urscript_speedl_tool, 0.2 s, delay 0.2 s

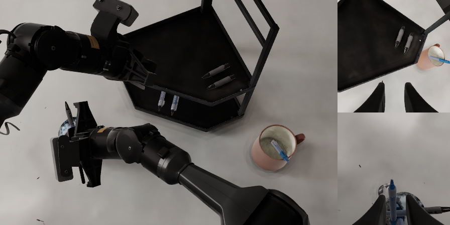R -206 841 275, -70 68 21, -15 -43 89, 23. L -42 673 366, 61 75 26, 70 -36 -62, 23. Camera 980, 0 92 38, 100 0 0

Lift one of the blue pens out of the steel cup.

speedl(in_tool([-0.002, 0.002, -0.002, 0.00, 0.00, 0.00]), a=5) # right
rq_move(196) # right
speedl(in_tool([-0.004, 0.002, -0.001, 0.00, -0.02, 0.00]), a=5) # left
rq_move(197) # left
